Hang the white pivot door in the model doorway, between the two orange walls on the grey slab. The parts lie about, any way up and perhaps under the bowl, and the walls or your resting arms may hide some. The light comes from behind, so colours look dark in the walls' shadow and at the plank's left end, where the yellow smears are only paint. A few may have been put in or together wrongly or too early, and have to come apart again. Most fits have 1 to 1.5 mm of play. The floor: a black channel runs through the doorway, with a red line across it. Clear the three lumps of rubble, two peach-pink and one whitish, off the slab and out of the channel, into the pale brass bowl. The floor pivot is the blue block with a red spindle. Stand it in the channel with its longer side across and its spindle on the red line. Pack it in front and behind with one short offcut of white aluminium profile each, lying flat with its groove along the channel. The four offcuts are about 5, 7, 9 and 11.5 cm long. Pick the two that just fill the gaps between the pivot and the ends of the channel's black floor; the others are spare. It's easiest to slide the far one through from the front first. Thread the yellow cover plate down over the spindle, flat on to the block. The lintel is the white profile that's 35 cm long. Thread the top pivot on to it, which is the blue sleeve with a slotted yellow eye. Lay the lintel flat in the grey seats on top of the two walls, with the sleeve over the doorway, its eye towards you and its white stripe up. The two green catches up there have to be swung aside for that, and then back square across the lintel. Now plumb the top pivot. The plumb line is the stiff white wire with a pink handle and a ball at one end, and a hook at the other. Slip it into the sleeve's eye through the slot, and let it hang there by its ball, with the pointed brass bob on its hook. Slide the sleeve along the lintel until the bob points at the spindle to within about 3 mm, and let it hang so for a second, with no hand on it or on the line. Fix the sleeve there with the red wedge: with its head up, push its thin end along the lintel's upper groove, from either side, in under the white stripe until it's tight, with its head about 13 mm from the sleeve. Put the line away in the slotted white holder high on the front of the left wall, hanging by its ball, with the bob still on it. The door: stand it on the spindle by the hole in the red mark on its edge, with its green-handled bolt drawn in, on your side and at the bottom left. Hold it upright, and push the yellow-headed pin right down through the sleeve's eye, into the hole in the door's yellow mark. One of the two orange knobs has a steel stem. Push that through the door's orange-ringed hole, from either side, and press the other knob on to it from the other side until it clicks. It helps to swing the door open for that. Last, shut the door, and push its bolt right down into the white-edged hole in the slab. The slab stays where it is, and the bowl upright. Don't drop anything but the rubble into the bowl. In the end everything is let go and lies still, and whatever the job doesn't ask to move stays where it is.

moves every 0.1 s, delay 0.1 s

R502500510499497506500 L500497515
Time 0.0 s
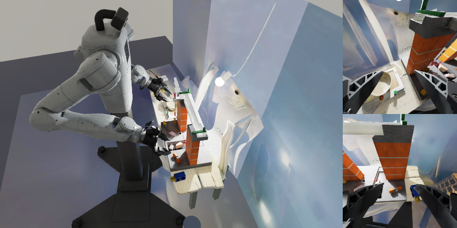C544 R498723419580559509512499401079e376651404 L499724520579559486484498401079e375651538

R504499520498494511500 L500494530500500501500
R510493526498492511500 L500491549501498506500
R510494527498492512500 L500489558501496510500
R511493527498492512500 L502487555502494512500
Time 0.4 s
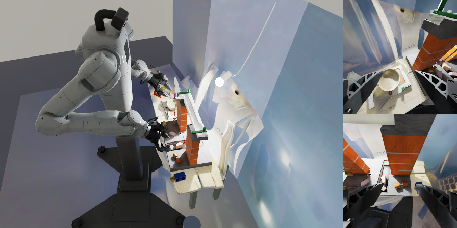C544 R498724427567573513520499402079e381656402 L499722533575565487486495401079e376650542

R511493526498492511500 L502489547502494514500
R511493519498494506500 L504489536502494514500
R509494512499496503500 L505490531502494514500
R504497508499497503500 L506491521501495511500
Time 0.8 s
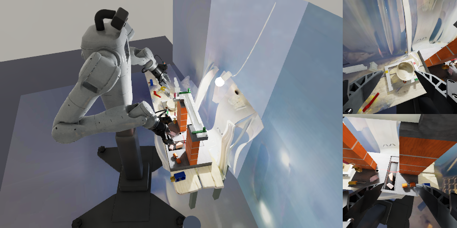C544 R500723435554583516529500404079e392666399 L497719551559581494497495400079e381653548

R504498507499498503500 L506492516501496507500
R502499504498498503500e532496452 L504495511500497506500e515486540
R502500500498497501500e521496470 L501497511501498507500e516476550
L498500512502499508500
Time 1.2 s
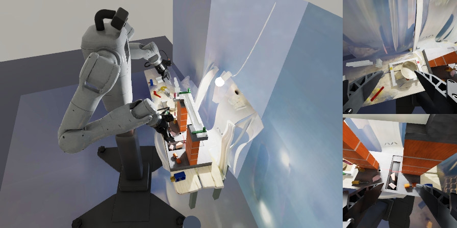C544 R501722438550585517531501405079e401667388 L499717556549587497504494400079e388655558

L499499511501498508500
L500499512501497509500e522480535
Re508496487 L500498513502497509500e524479533
Re511494484 L499498513502497509500
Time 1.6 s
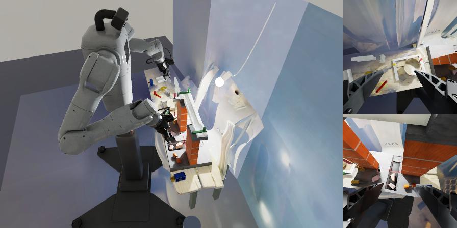C544 R501722438550585518532501405079e402666386 L498716560538593499508495400079e396647572

L500498512501497510500
L502498512500496510500e528481525
L502498512501496509500
Re510494486 L500498513502497510500
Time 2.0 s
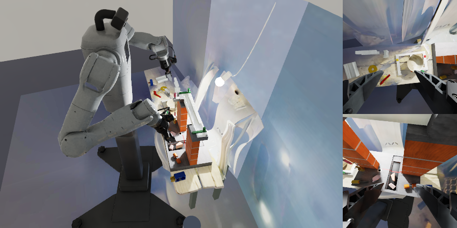C544 R501722437550585518532500405079e405665382 L498716564524597501514497401079e407640582

Re513493483 L500498511501497510500e532468522
L502499508501498505500e521475515
L500500505
hold
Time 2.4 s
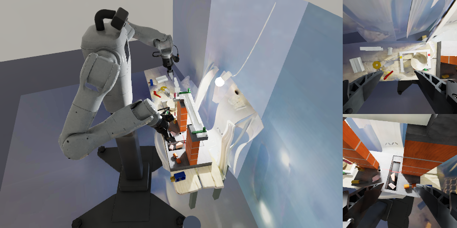C544 R501722437551585517532500405079e408663378 L498715567514599502518500402079e416632589

hold
hold
R502515506501499497464 L502506504498492502489
R504530512502498493464 L504512509495485504489
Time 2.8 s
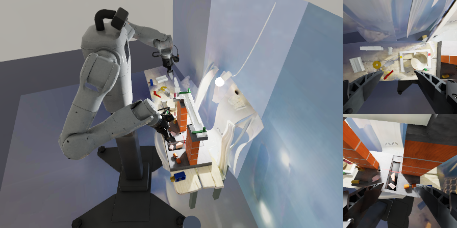C544 R502723438552584518532500405073e408663378 L498716567513599502520499402077e417631589

R502549518503496491477 L506518516494479505494
R503559522504495490495 L508520517493475506500e528480509
R501555519503495492500 L507520517493475506500e533474509
R502543516502497493500 L506519519494477506500
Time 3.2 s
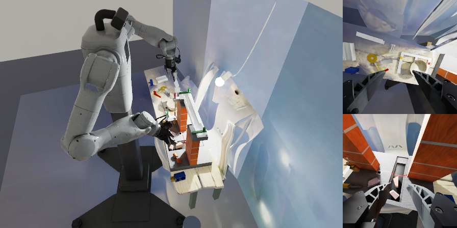C544 R505741445563574525537500407044e411665378 L501722571507600493550491414069e427625592

R501523509501499497500 L503517516495482506500
R499508504 L503514516497486505500
R501499502 L503515516496484505500
L501519518495480507500
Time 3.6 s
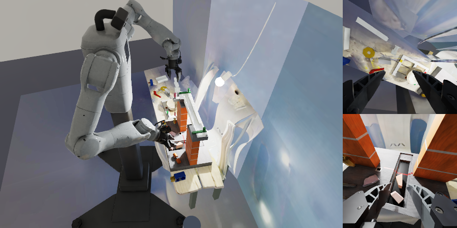C544 R505749448565571527538500408044e413668381 L504728575503599484572487432069e442613593

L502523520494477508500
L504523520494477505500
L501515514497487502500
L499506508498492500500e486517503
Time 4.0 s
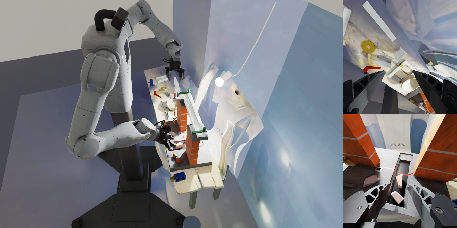C544 R505749448565571527538500408044e413668381 L506736581501597477589489456069e453612591

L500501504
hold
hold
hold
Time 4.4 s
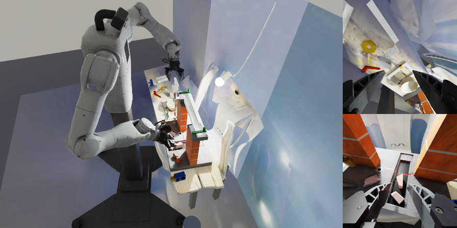C544 R505749448565571527539500408044e413668381 L506736582502597476591488460069e450616592

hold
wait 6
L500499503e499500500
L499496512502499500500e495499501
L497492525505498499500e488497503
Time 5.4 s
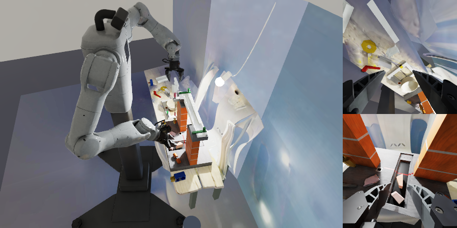C544 R505749448565571527539500408044e413668381 L505736583502597476591488460069e449616592

L496488535507497498500e481497504
L493487538508496498500e476498504
L491487538507495498500e473502503
L488490535506495498500e471506502
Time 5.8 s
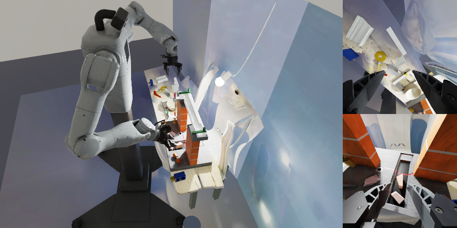C544 R505749448565571527539500408044e413668381 L503732597504599486593491463069e441616593

L486495531506494497500e469512500
L487502522505494498500e469521498
L492509507502495497500e472531495
L501513495500496497500e479535493
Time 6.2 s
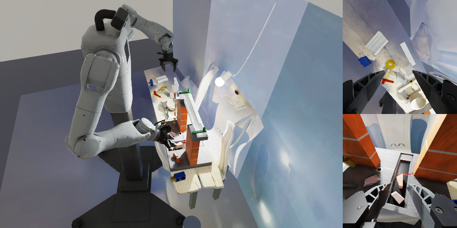C544 R505749448565571527539500408044e413668381 L496731609507600495595492470069e430621593

L507516486499498497500e487536491
L515517477498500496500e493537489
L520516471497501497500e499537488
L525514468497502497500e505534488
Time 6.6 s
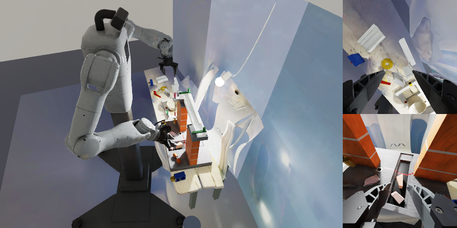C544 R505749448565571527539500408044e413668381 L498738604510599495595489472069e424636589

L529510468497503496500e509529488
L526507471498503497500e510523490
L521504477499502497500e509517492
L514502486e506510495
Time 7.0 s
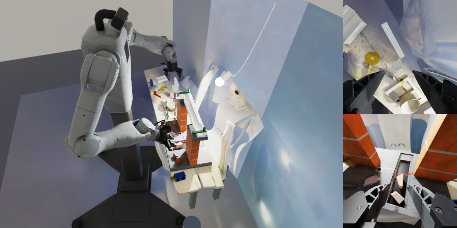C544 R505749448565571527539500408044e413668381 L506742593513599491594485470069e427646585

L506501494e504504498
L502500499
hold
hold
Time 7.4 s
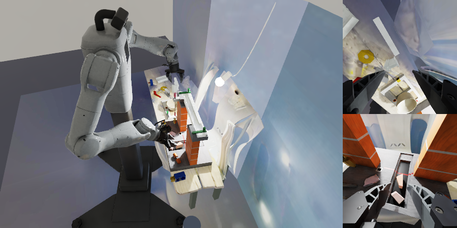C544 R505749448565571527539500408044e413668381 L510743589515598491594483469069e428649583

hold
L501502501495496503500
L501504501491492505500
L503506502487487507500
L503507501484484508500
L505507502484483508500
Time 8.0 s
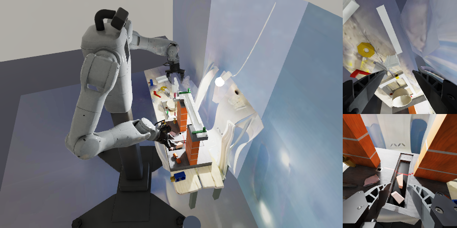C544 R505749448565571527539500408044e413668381 L509745589508597477598488484069e434653581

L504507502485483508500
L505506502487485507500
L504505502489488506500
L504502501494494503500
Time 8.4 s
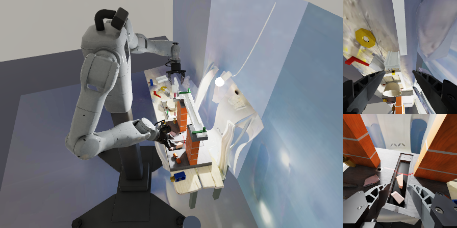C544 R505749448565571527539500408044e413668381 L510747589504591459600499507069e446657577

L502500500
hold
hold
hold
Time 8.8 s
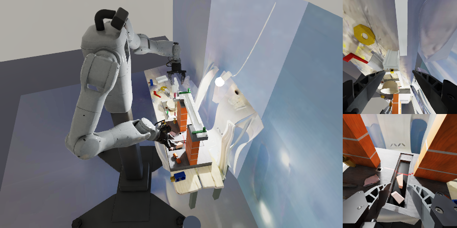C544 R505749448565571527539500408044e413668382 L511748589504590456599501511069e449657576

hold
R508507503 L497498500505503497500
R515515506500502499500 L493496499509506495500
R518517507 L487496497512510495506
R516517507 L485496496515511495506
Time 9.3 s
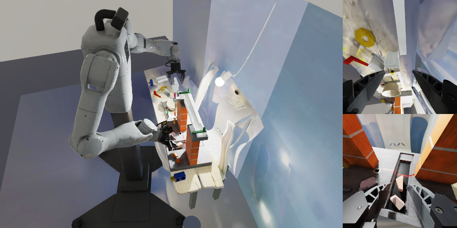C544 R508753450566570526537500407044e415671384 L510747589507593464600495506070e441656579

R513511504 L483498494519512494500
R509507503 L480500493521513493500
R505503502 L478502490523514493500
R502501501 L477504489525513492500
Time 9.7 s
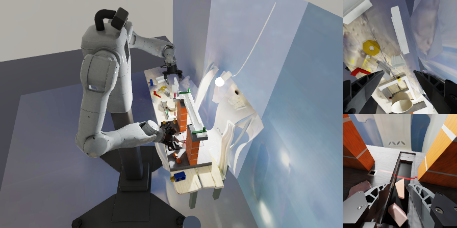C544 R513757452566570526537500407044e418674388 L504746589513599491598486487074e425649583

R501500500500500500460 L478505486524514491500
R500500500500500500460 L478505486523514491500
R500500500500500500471 L479506486521514490500
R500500500500500500481 L478508485519515491500
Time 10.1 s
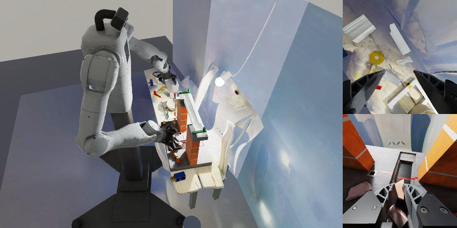C544 R513757452566570526537500407020e418674389 L498747587530592525591481462074e413643583

R500500500500500500481 L478510485519514491500
R500500500500500500481 L480511485518514491500e485508490
L480514484516514492500
L482515487516513492500
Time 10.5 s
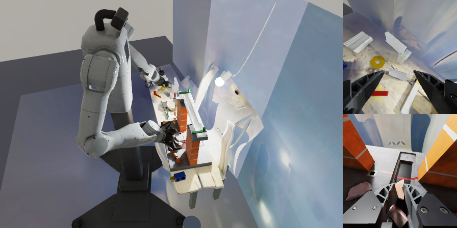C544 R513757452566570526537500407020e418674389 L491749582550576542577483439074e407645580

L483515488517512493500
L485516488518511494500
L487515489517509496500
L489514491516508497500
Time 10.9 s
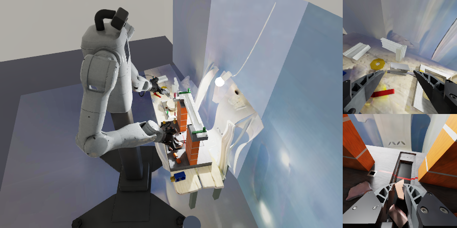C544 R513757452566570526537500407020e418674389 L486753578566557549563493423074e403652573

L494508496508504498500
L496506499
hold
hold
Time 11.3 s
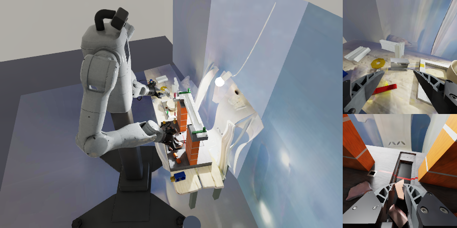C544 R513757452566570526537500407020e418674388 L484756576570550551559500419074e403657569

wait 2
R500486499 L508502505500503500500
R500472499 L515504511500505500500
R486473504499496503490 L518506515501503500500
R470482508497492507490 L517509514
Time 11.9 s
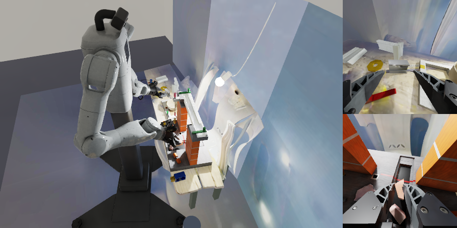C544 R512751452565571526538500407020e418673386 L488757579572550548556499417074e404657570

R460485519494483510490 L513507509
R457485530492476511490 L508505506
R469483540493472508490 L504502503
R478484545495470506490 L501501502
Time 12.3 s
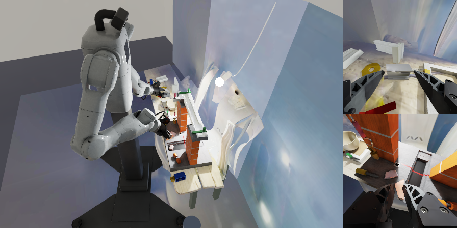C544 R495746461545583534561499421020e420670382 L492760582572550548556500417074e407660569

R484486552495471504490 L500500501500500501460
R484490559495473502490 L500500501500500501460
R487492560498479501490 L501499501500500500460
R490495553498483500490 L500500501501500500460
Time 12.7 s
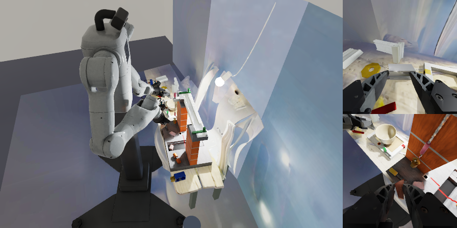C544 R486742483523588541587500451020e438674387 L492760582572550548556500417048e407660569

R496496556498486499490 L500499501501500500460
R503494561498486496490 L500500500500500500460
R512492565499491495490
R518491565500495494490e538496560
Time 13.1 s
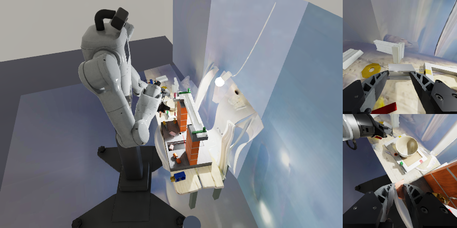C544 R484740506516589543595499468020e461675402 L492760582572550548556500417048e407660569

R525493564501499494490e527494561
R529496562501501494490
R530512552501502495490
R528527545501502496490
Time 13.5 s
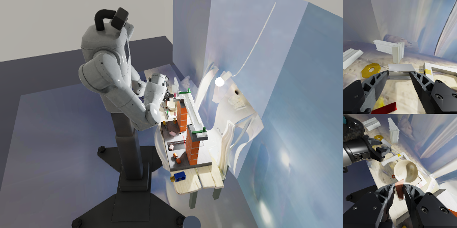C544 R494739531522587545595492469020e471673425 L492760582572550548556500417048e407660569

R523536525499501497490
R516535513
R509522503499500499514
R503507500499500499512
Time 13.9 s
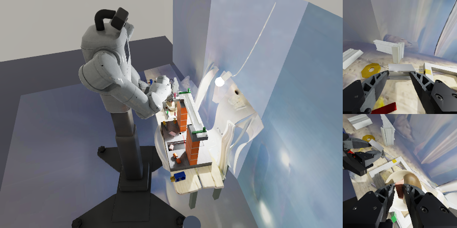C544 R502752541525586545594490467021e472669440 L492760582572550548556500417048e407660569

R500499502500500500510
hold
hold
hold
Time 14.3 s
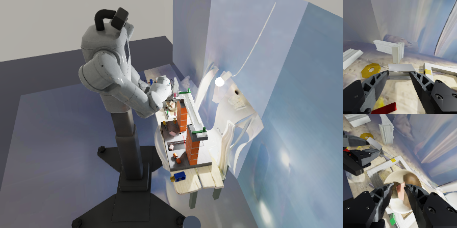C544 R502752542525586544594489467031e472669441 L492760582572550548556500417048e407660569

R497489498
R494478496
R496484498
R498495500e505498497
Re504497499
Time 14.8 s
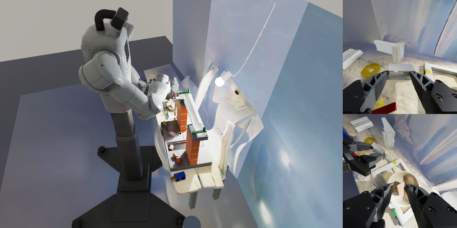C544 R500747541525586544594489467031e473670438 L492760582572550548556500417048e407660569

R502500499
hold
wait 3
R490491489
R480481480500499501500
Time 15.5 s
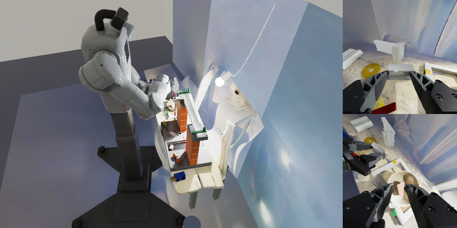C544 R500746540526586544594489467031e474669436 L492760582572550548556500417048e407660569

R471483463500498504500
R469488449499498506500
R473497438498498506500e502497439
R476499437499497506500e506488439
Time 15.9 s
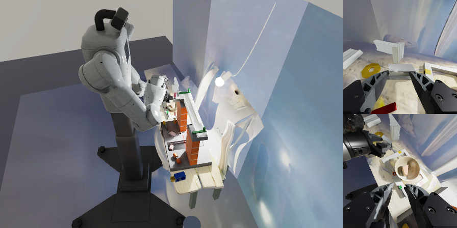C544 R489741523519588543595494470031e472672418 L492760582572550548556500417048e407660569

R488501433498498504500
R495501432498500503500
R504502432497502502500
R512502432497503501500e501467448
